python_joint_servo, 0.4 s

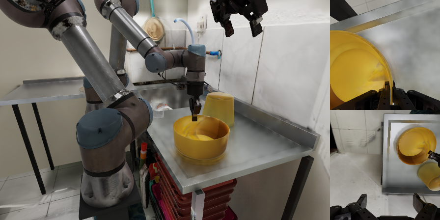R joints 45 -127 110 -95 -69 -42, 376 -347 438, 50 0 -86, -2 100 -1, 88. L joints 37 -74 113 -133 -95 -38, 409 -75 80, -2 -10 -99, 26 96 -11, 5. Camera 8 -755 442, 33 87 -38, 94 -35 0
right.servo_j([0.780, -2.218, 1.918, -1.651, -1.208, -0.735])
right.gripper.move(0.088)
left.servo_j([0.642, -1.295, 1.981, -2.314, -1.654, -0.661])
left.gripper.move(0.005)

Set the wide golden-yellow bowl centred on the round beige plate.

left.servo_j([0.644, -1.310, 1.968, -2.281, -1.658, -0.660])
left.gripper.move(0.000)
